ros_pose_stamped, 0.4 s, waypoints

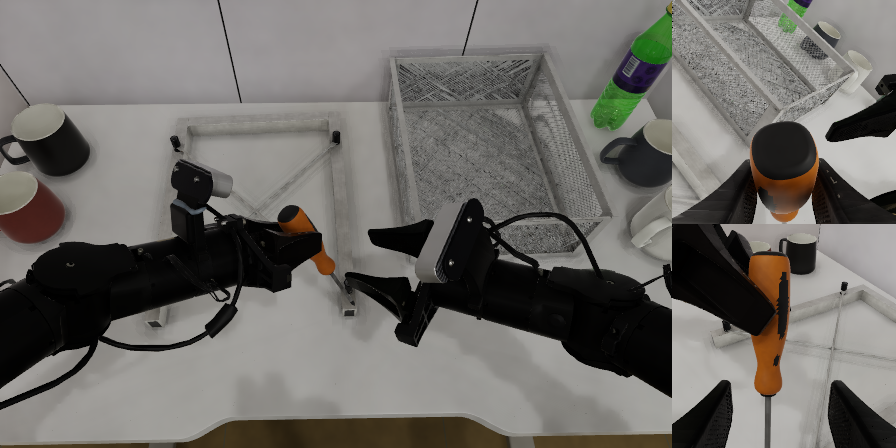R 255 -38 206, 45 83 -33, 88 -47 1, 48. L 277 34 213, 45 -79 -41, -64 -61 47, 28. Camera 20 4 643, 54 -1 -84, -3 -100 0
right_pose: {position: {x: 0.2545, y: -0.0383, z: 0.2060}, orientation: {x: -0.698, y: -0.423, z: -0.498, w: 0.293}}
right_gripper: {position: 0.0485}
left_pose: {position: {x: 0.2771, y: 0.0337, z: 0.2128}, orientation: {x: 0.813, y: -0.213, z: 0.380, w: 0.387}}
left_gripper: {position: 0.0282}

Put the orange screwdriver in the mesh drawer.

right_pose: {position: {x: 0.2530, y: -0.0344, z: 0.2023}, orientation: {x: -0.695, y: -0.435, z: -0.485, w: 0.302}}
right_gripper: {position: 0.0488}
left_pose: {position: {x: 0.2791, y: 0.0336, z: 0.2186}, orientation: {x: 0.810, y: -0.204, z: 0.381, w: 0.396}}
left_gripper: {position: 0.0000}
